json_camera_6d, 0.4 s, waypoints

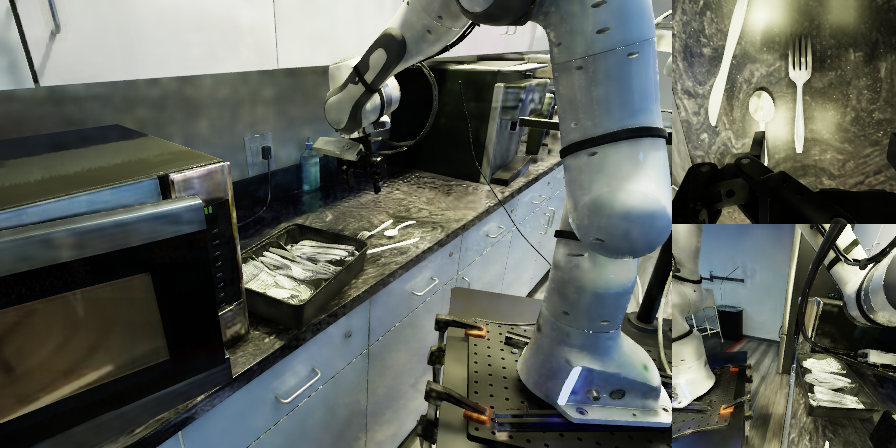R 78 -95 1109, 17 82 55, -74 -26 62, 87. Camera 513, -1 -91 -41
{"arm": {"position": [0.078, -0.095, 1.109], "rotation": [-0.646, 0.510, -0.568, -0.745, -0.256, 0.616], "gripper": 0.087}}

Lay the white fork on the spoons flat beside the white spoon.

{"arm": {"position": [0.087, -0.093, 1.108], "rotation": [-0.656, 0.526, -0.541, -0.731, -0.264, 0.629], "gripper": 0.087}}
